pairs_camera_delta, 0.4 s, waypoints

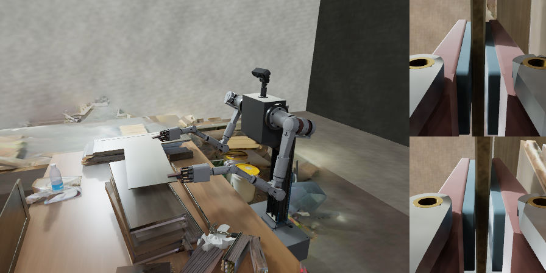R -333 13 1777, -80 22 -57, 1 94 35, 5. L -163 194 1283, -97 9 -24, 0 94 35, 5. Base. Head 0 35. Camera 949, 0 -94 -34

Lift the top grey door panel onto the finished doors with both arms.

R: position x=+0 y=+1 z=+0 rotation rx=-0.2 ry=+0.1 rz=-0.1 grip=-5 | L: position x=+0 y=+0 z=+0 rotation rx=+0.0 ry=-0.2 rz=+0.8 grip=-5 | base forward=-1 left=-20 turn_left=-2.4 | head pan=+0.0 tilt=-0.1
